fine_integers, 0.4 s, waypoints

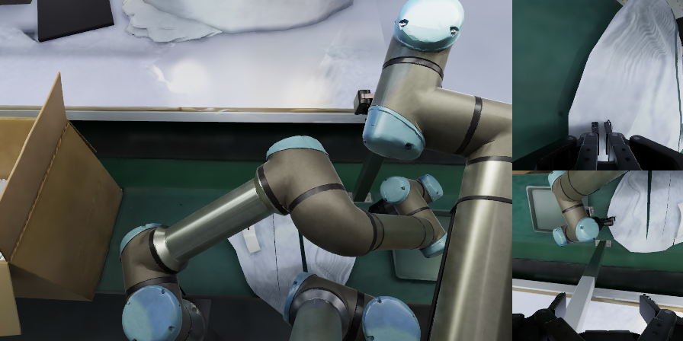R 379 -240 606, 34 -16 -93, 0 99 -17, 87. L 350 -255 39, -15 63 -76, -9 76 64, 9. Camera -111 -10 1167, 52 6 -85, 5 -100 -4
37909,-24002,60628,-424,27854,-2340,8712,34959,-25544,3940,2014,-28411,-10263,861

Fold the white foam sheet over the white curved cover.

37898,-24029,60618,-415,27862,-2336,8714,34978,-25339,4522,1992,-28335,-10347,0
